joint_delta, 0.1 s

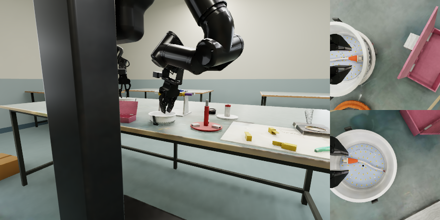R joints 2 -30 59 -134 40 89 55, 226 -79 68, 11 24 -96, 91 -40 0, 25. L joints 112 110 74 -114 -24 0 -62, 330 284 113, -1 0 -100, -62 78 0, 25. Camera -479 -451 212, 87 47 -18, 47 -88 0

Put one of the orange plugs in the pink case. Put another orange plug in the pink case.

R513511494512529497517499 L503497498496494508503499
